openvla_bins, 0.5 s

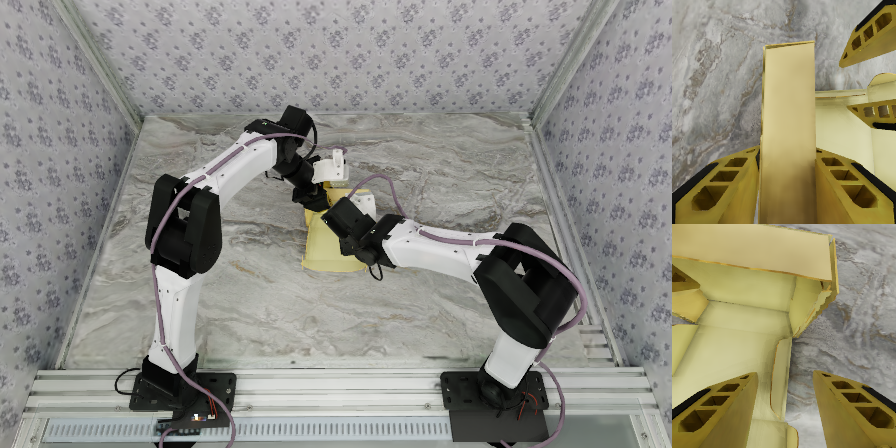R 59 27 901, 1 -8 100, 99 -13 -2, 49. L -17 -62 921, 57 43 70, -3 86 -51, 36. Camera 855, -1 -50 -86

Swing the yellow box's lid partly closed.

126 128 129 127 134 133 132 128 128 128 128 128 128 89
